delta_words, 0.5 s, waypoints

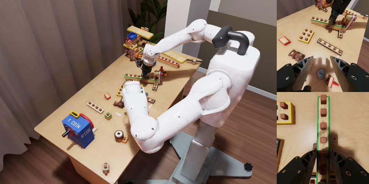R 36 1011 1137, -18 98 4, 27 1 96, 31. L -16 934 875, 5 80 60, 99 -9 5, 48. Camera 1036, 0 71 70, 100 0 0

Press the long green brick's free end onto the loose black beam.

R right 1 up 9 away 1 tipaway 0 close 31 L right 0 tipaway 0 open 1
